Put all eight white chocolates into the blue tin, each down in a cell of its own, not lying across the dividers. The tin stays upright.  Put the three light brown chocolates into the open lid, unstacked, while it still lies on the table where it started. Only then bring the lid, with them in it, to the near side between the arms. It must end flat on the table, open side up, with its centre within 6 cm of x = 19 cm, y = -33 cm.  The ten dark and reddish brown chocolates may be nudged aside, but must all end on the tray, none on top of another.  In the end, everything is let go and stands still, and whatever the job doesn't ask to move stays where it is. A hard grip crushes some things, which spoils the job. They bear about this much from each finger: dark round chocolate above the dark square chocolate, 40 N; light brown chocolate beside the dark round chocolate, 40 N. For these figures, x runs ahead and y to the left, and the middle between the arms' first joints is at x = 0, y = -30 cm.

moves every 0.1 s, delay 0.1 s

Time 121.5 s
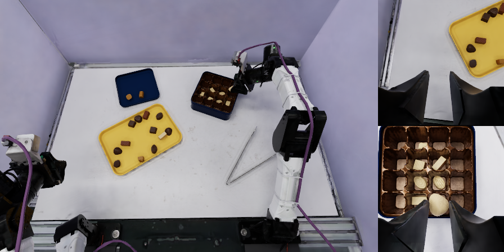C564 R541673383426560529536499593030 L400645293490554584599501511030

R500524499
R500522500
R500517501
R500515500
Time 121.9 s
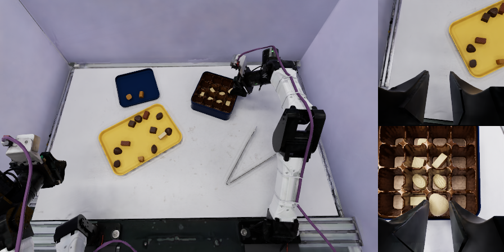C564 R541677383426560529535499593030 L400645293490554584599501511030

R500512500
R500511499
R500510499
R500511498
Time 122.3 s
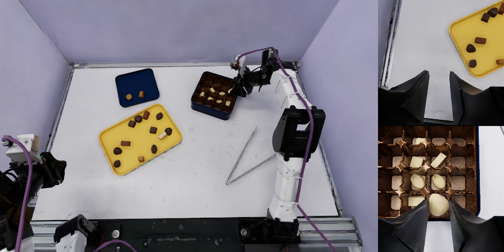C564 R541677383426560529535498593030 L400645293490554584599501511030

R500510498
R500508498
R500504500
R500503500
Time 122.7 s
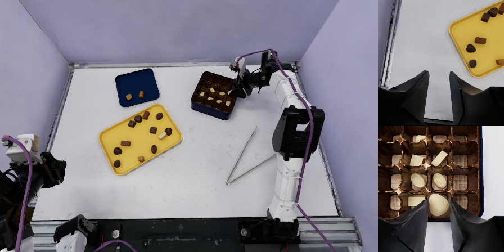C564 R541679383426560529535499594030 L400645293490554584599501511030

R500503500
R500503499
R500503499
R500503499
R500502499
R500502499
R500503499
R500502499
R500503499
R500503499499500500514
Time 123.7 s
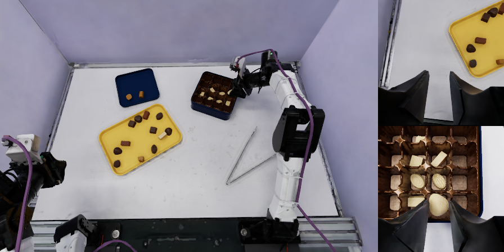C564 R541679383425560529535499594030 L400645293490554584599501511030

R500503499499501500508
R500502500499501500506
R501502500
hold
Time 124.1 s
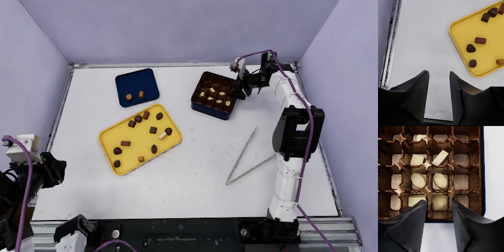C564 R541680383425560528535500594039 L400645293490554584599501511030

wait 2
R501490502503500500500 L506504505499500500500
R501481503504500500500 L512509511498500500500
R501463503508500499500 L526520521496499500506
R501445503512500499500 L534529530494496500506
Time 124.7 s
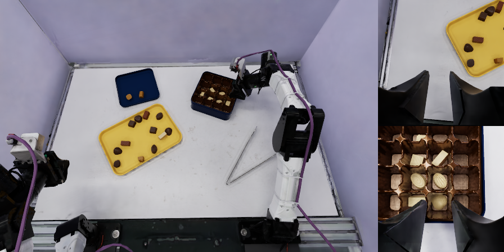C564 R541680383425560529535499594039 L404646295493555583600502507031

R501433491514503500500 L545538535492491499505
R501425479514507501500 L549539538493485500500
R502430459511512504500 L555539534495482500500
R504438452510517506500 L560537531498481500500
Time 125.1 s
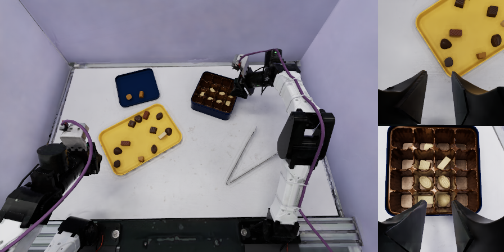C564 R541668377426558534538495592039 L423659303500567574600502498036

R507451441508522508500 L558533523501481498500
R509458436507525509500 L556527518503482497500
R513460434507528509500 L542518516506484496500
R517459436507531509500 L532512517507486495500
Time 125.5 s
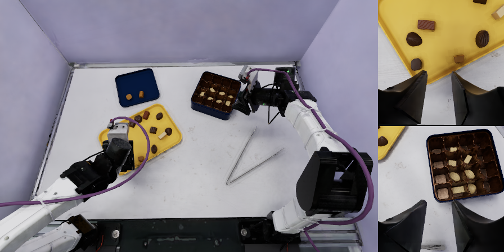C564 R540657352427551546552497585039 L443675307492575565600507505036

R519462447507529508500 L515508516508489495500
R519469455505527508500 L506507515508491497500
R518480473503522506500 L502502512507494498500
R516492483500518504500 L498502507505496500500
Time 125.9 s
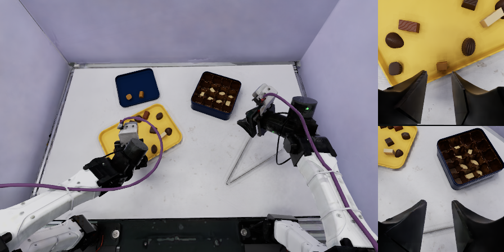C564 R542645331435541564569498572039 L450680310490573567599502513036

R514499495499513502500 L496502503503497501500
R513503502499510500500 L494502501502497502500
R512503505500508499500 L493502500502497503500
R511501506501507498500 L493503500502497503500
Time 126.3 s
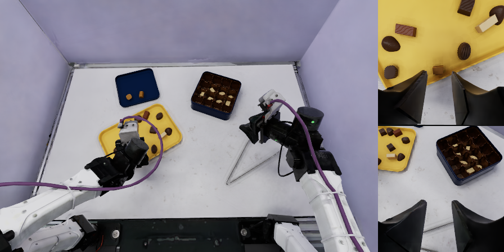C564 R543644327438539568575501566039 L450679312491572569599500514036

R511501506501507498500 L494502499501497503500
R511500506502507498500 L496501499
R509500505502506498500
R506499503502504499500
